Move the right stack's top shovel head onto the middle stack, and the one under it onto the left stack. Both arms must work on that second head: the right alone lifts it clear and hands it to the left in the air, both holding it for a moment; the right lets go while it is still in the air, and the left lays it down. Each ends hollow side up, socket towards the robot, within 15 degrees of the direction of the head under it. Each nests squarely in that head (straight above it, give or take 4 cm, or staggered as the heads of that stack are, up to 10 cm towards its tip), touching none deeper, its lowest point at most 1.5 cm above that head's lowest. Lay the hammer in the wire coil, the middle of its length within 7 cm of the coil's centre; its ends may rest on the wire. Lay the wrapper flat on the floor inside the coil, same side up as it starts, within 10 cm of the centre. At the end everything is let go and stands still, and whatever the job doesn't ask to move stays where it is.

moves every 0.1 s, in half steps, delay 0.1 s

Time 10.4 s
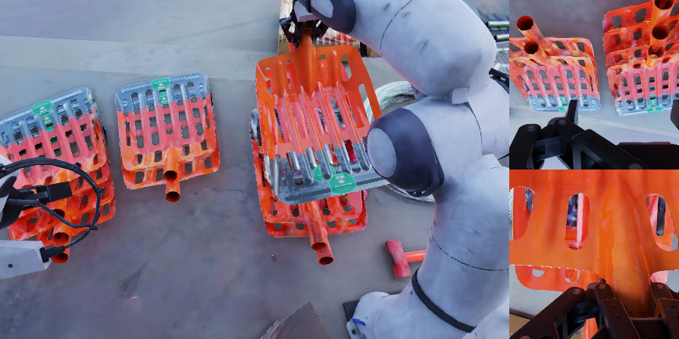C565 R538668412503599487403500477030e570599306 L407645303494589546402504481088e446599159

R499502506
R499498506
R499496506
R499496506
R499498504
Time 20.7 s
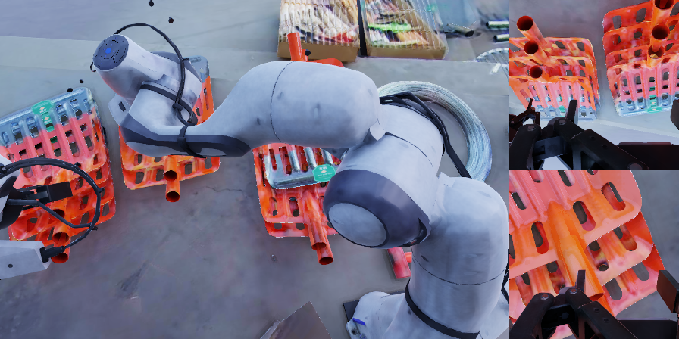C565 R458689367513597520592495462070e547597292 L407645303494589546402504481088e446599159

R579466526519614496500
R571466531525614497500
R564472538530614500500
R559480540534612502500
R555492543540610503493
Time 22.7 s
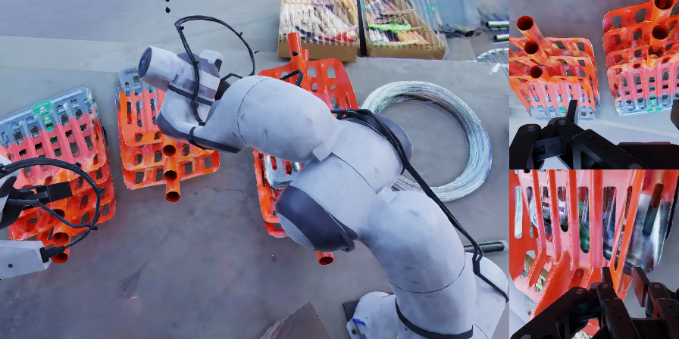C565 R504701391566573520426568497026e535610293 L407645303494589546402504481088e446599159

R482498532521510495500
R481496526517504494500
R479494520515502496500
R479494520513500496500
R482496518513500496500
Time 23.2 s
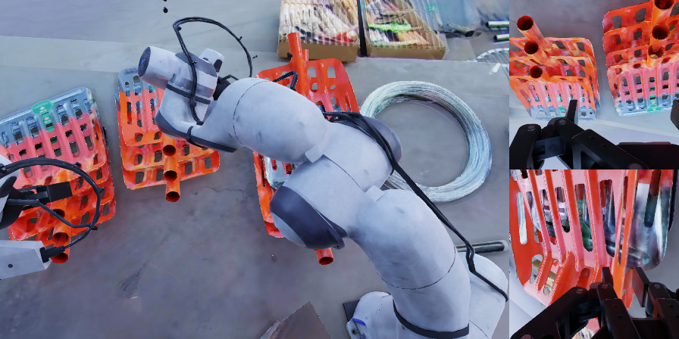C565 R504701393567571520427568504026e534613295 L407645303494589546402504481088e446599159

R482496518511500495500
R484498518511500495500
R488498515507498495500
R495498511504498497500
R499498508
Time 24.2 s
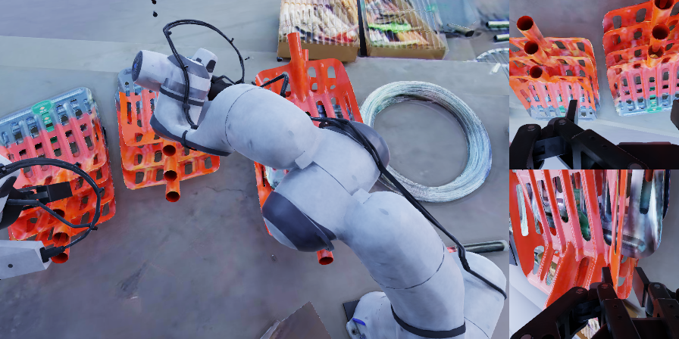C565 R502700396569568524428569508026e531617295 L407645303494589546402504481088e446599159

R502500496
R502500496
R502500496
R502500496
R502500496
R501500496
R501500496
R501500494
R501500496
R516516502
R529532508
R541546513
R544552520
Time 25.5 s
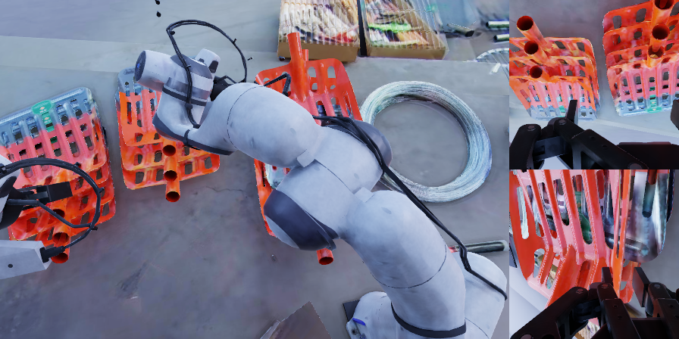C565 R505703396569569522429570507026e532616295 L407645303494589546402504481088e446599159

R544550520
R540546519
R538542519506498501500
R536540519506500501500
R534536518508500501500
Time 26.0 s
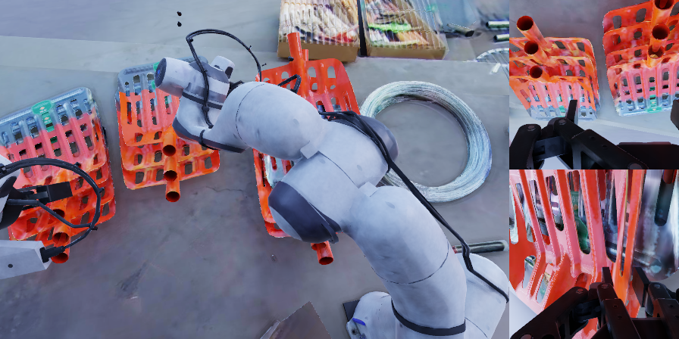C565 R513712398569569522429570505026e534616298 L407645303494589546402504481088e446599159

R534532518508500503500
R524522517508500503500
R515510512506500501500
R507502511506500501500
R501496510506500501500
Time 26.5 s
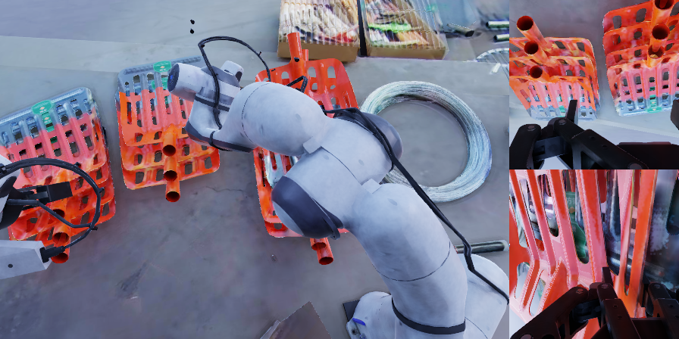C565 R517717400569569522429570505026e536616299 L407645303494589546402504481088e446599159

R499496510506500501500
R499498510506500501500
R501498508506500501500
R501500506
hold
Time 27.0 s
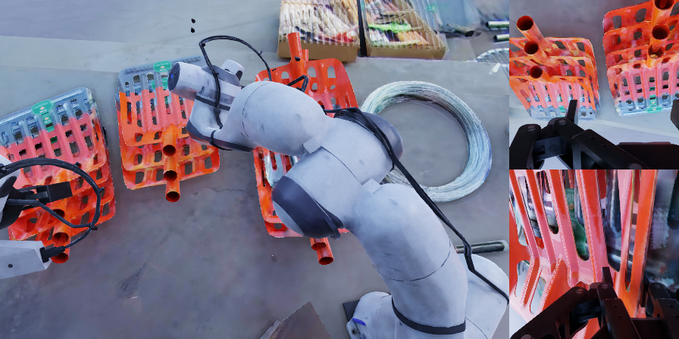C565 R517716401568569524428569507026e536616299 L407645303494589546402504481088e446599159

hold
hold
hold
hold
hold
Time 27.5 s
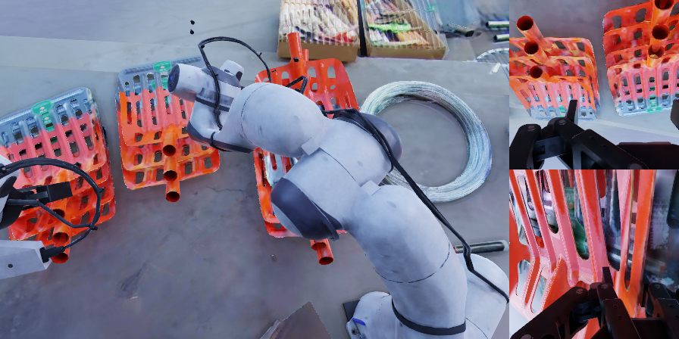C565 R517716401569569524428569507026e535616298 L407645303494589546402504481088e446599159

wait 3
R500500500500500500475
R500500500500500500475
R500500500500500500477
R500500500500500500493
hold
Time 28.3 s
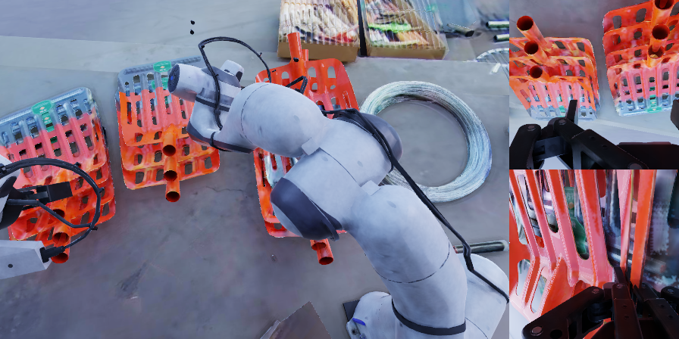C565 R517716401569569524428569507004e535616298 L407645303494589546402504481088e446599159

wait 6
R500484500
R500468500
R500450500
R500432500
R500402500
R502376498
R505356495
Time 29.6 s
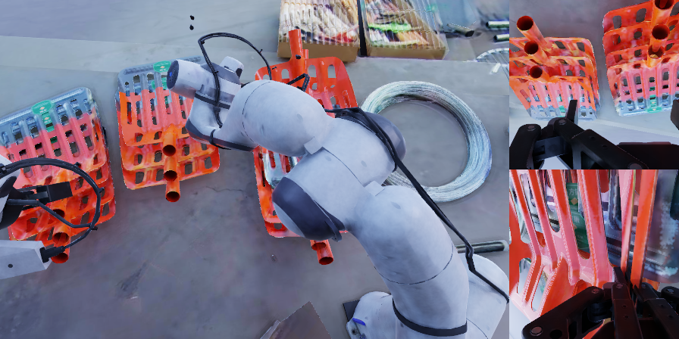C565 R516711402567570526426567509004e536613297 L407645303494589546402504481088e446599159

R509342489495500493496
R503338480491494491496
R493340473489486491496
R461360459489470489496 L502500516500508502500
R436382445491454489496 L506498531498516502500
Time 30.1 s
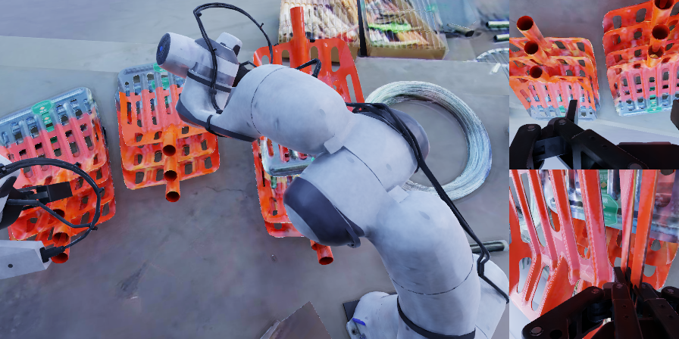C565 R512690401564571528425565507004e540604292 L407645303494589546402504481088e444598160

R422412432494442485496 L513498568496536503500
R415436427494434485496 L517498601491552505500
R421452427496430485496 L521498634487566504495
R428456432496428485496 L522500656485574506495
R437454439496428485496 L522502670483578508492
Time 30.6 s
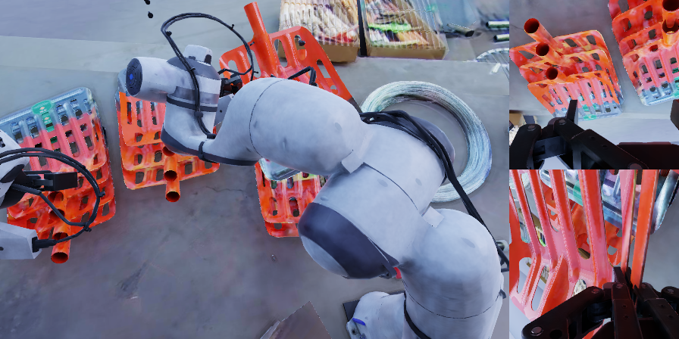C565 R493686388552571548428566480004e542594281 L411644316504589545401498512084e435590171

R443448444498428486496 L522502676483580508500
R448442449500428486496 L522500676483580510495
R450438453502428486496 L520498672483580510500
R453436456502428486496 L521496666483580510495
R455434460504430486496 L521492664485580510500
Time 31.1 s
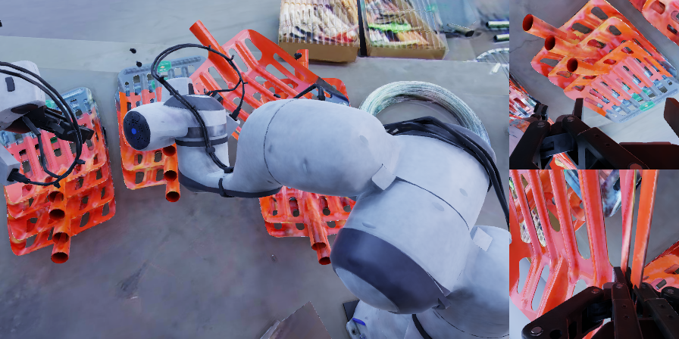C565 R479688376528572564444566450004e549586274 L416644345519593532420496560078e424575205

R458432466506430487496 L521492664486580512495
R457430472508430487496 L519492666486580512500
R460430481507430489496 L520494662486576514500
R461428487509430489496 L518496660486574514500
R468424500511436491496 L514498641488564513500
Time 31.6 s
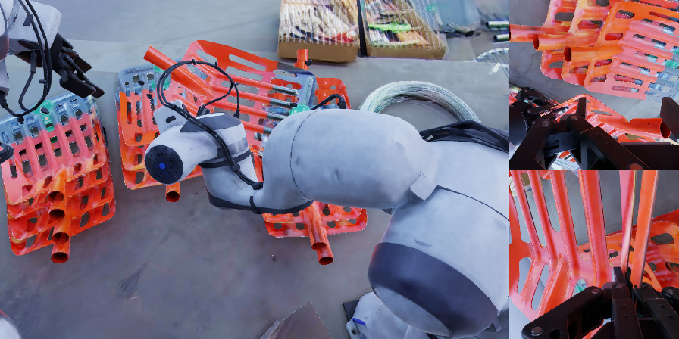C565 R470689365500573568471565430004e555581270 L421642371525596514458497591073e432576242

R472422511511442491496 L509500622491556511500
R479420522513456492496 L498500591493542509500
R484418530515466494496 L496496564495530505500
R489418537517478494496 L495492538496518501500
R491416539517486496496 L498488518498510498500
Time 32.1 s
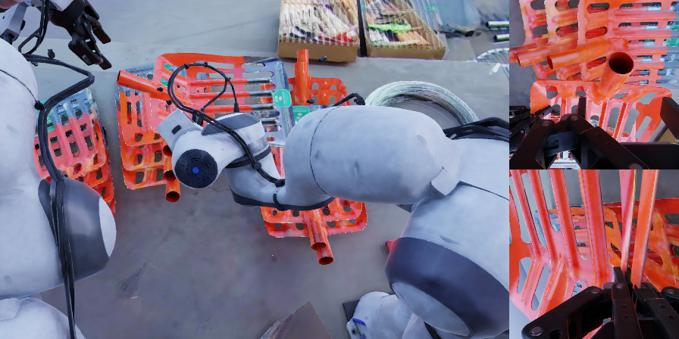C565 R466689361484575565490564424004e559580269 L423644386521598504482500598073e439587267

R493416539517492496496 L499488508499506496500
R493414541517494496496 L500490502
R493414541517494496496 L500494502
R493414541517494496496
R493420539516496498496
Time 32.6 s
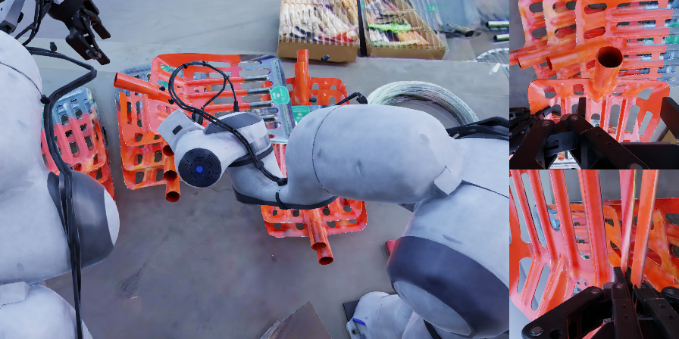C565 R466686362482574565493565424004e560579269 L423642388522598503485500599073e438590270

R494440533512498498496
R495468522508500497496
R495498509
R494516501
R492522497
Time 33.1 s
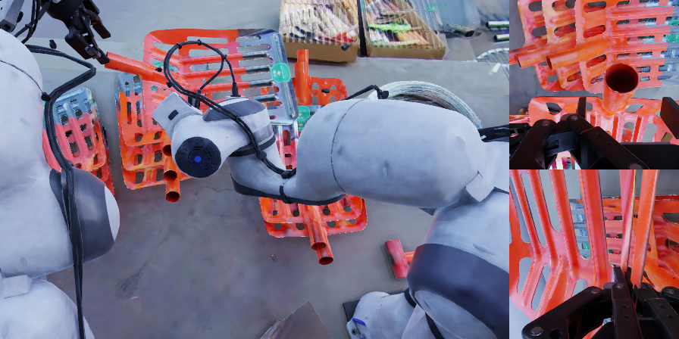C565 R466676366482569570494570429004e563578267 L422643388523597503486501599073e438590271

R490520497 L501498496
R490514497
R490506499
R490498501
R494492501
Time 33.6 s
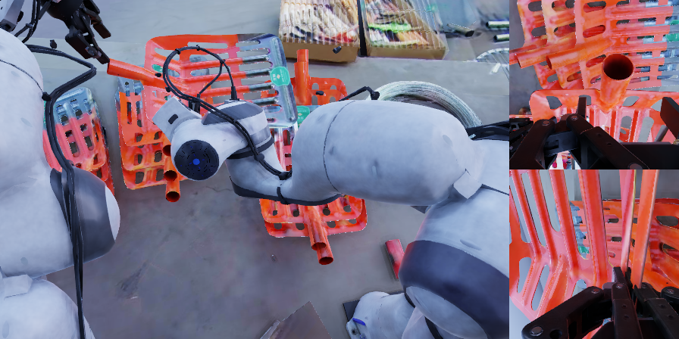C565 R466680366483570569496569428004e561579268 L423643388522597503486501599073e438591272

R496494501
hold
hold
hold
hold
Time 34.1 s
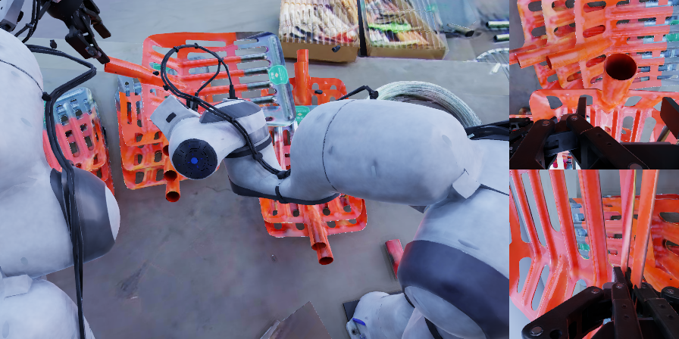C565 R465679366482570569495570428004e561579268 L423643388522597503486501599073e438591272

hold
hold
hold
hold
hold
hold
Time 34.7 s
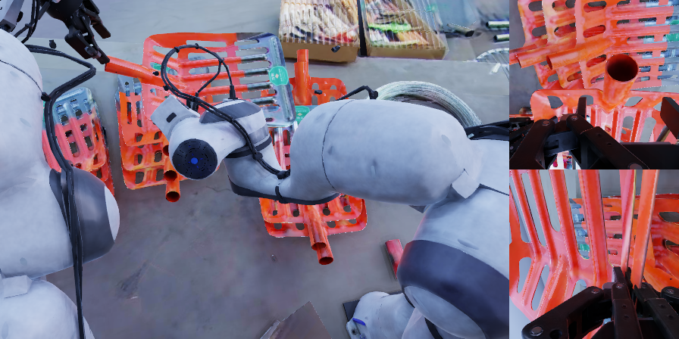C565 R465679366482570569494570428004e561579268 L422642388523597503486501599073e438590271

hold
hold
hold
hold
hold
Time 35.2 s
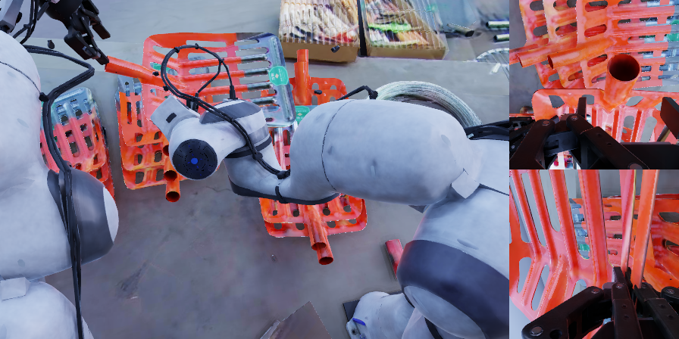C565 R465679366482570569494570428004e561579268 L423642388523597502486501599073e438590271

hold
hold
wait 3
L501518504504500502500
L505536505504502502500
L512560504504504501494
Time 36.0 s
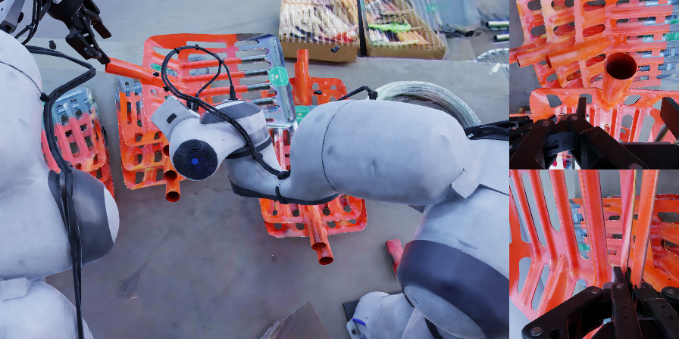C565 R465679366482570569495569428004e561579268 L423644389523597504485499599073e438590271

L514576500504506501494
L516582498502506500490
L521580495502506500495
L523576495500504500491
L523572495502504500495
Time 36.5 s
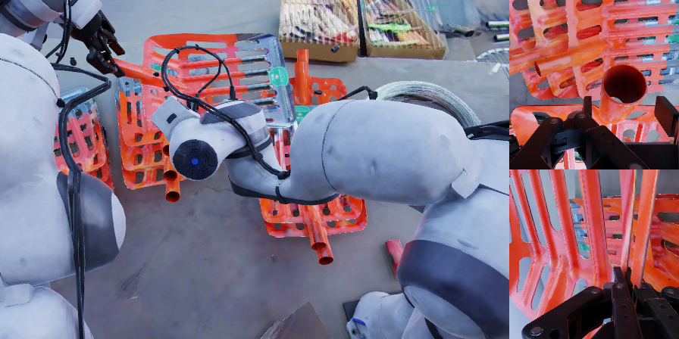C565 R465679366482570569495569428004e561579268 L426659390522597505486498599063e441589270

L521562497502504500492
L521552497
L522536499
L522522499
L516508500
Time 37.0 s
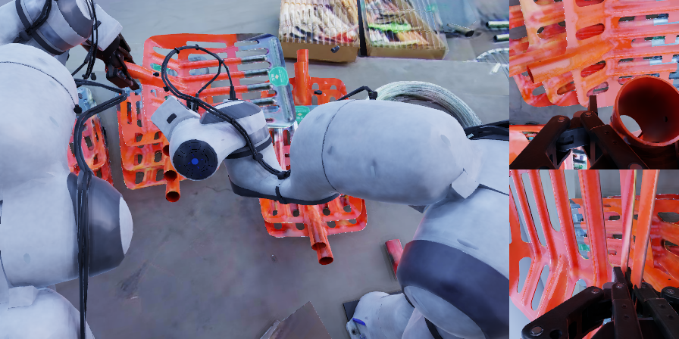C565 R465679366482570569495569428004e561579268 L430670390522597505486498599054e442589270

L508500501
L502496500
L500496500
L500496500
hold
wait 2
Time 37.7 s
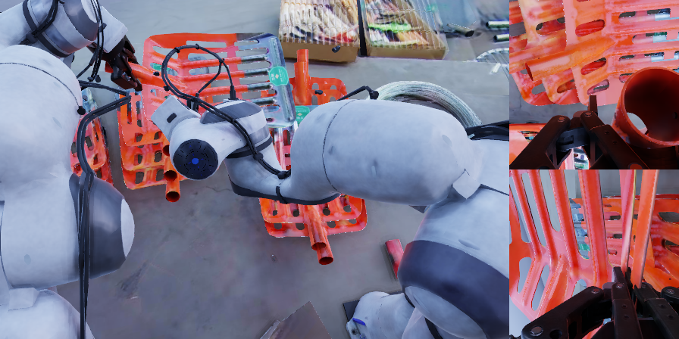C565 R465679366482570569494569428004e561579268 L432670390522597506487497599054e443589269

hold
L496500499
L496500499
hold
hold
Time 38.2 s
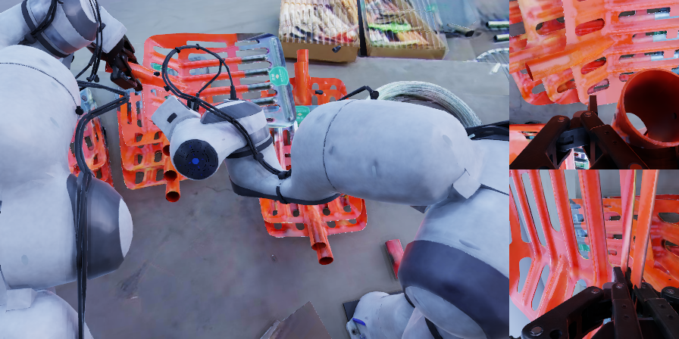C565 R466679366482570569494569428004e561579268 L432670390523597506488497599054e442589269

hold
hold
L500500500498500500460
L500500500498500500460
L500500502498500500460
L500500502500500500462
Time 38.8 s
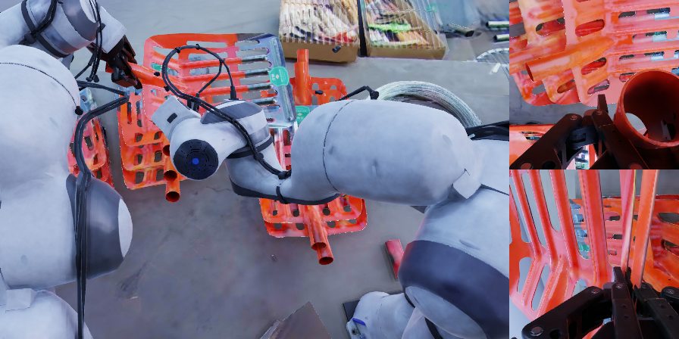C565 R466679366482570569494569428004e561579268 L432670390522597506488497599034e442589269

L500500500498500500470
L500500500498500500470
L500500500498500500470
hold
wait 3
R500504500
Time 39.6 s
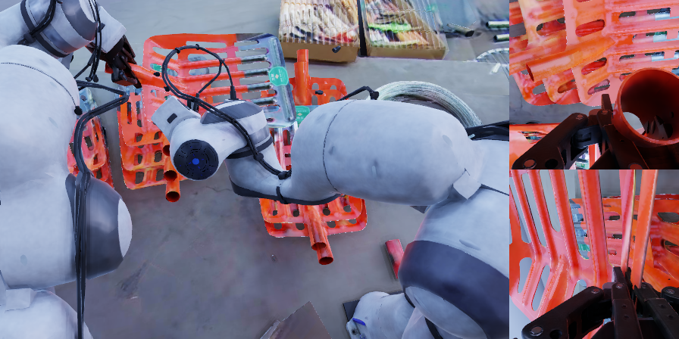C565 R465679366482570569495569428004e561579268 L431670390523597505488497599030e442589269

R500512502
R502518502
R502524502 L501502504
R500524502 L501502504
R500522502 L499502506
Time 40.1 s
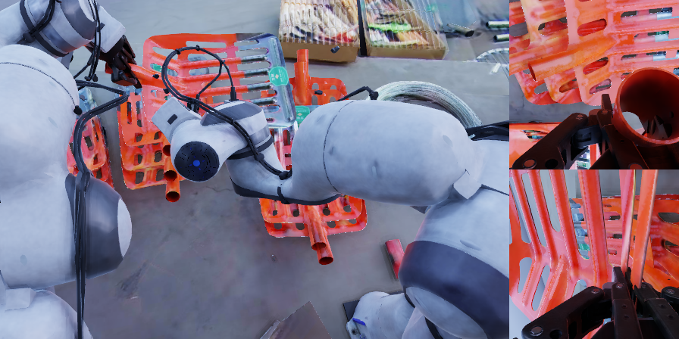C565 R466679366482569570494570429004e561579268 L432670389523597504488498599030e442589269

R500520502 L497500506
R498520504 L497500506
R498518504 L495500505
R498518502 L495500505
R498518502 L495500505
R498516502 L495498505
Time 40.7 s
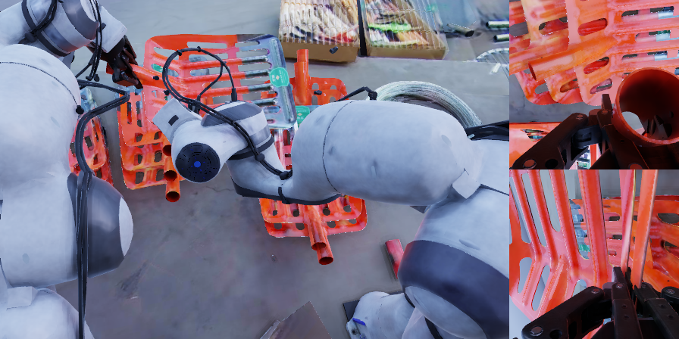C565 R466680366482570570494570429004e561579268 L432670389523597504488499599030e442590270

R498514504498500500540 L495496505
R498510504500500500540 L495492505
R498508502500500500540 L495492505
R502514500496502499532 L503486504
R504520497496504499520 L510478503505500495490
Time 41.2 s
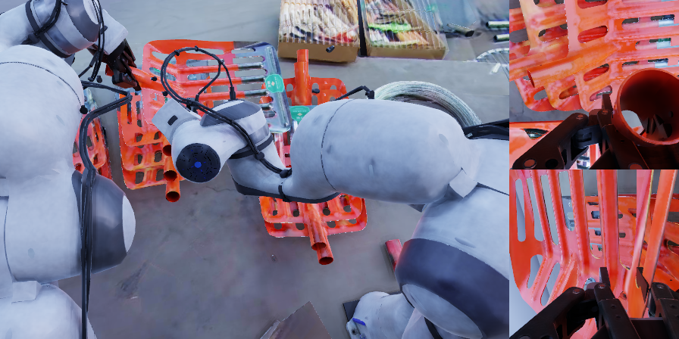C565 R465679367481568570496571430037e561579268 L430673390520598503487500599030e442590271

R505522495494504499508 L514474500505502495490
R503522492494502499500 L516474498505502495490
R501522490494502501500 L515478496503502494490
R501518490 L515484492503500494490
R499512492 L513490490501500494490
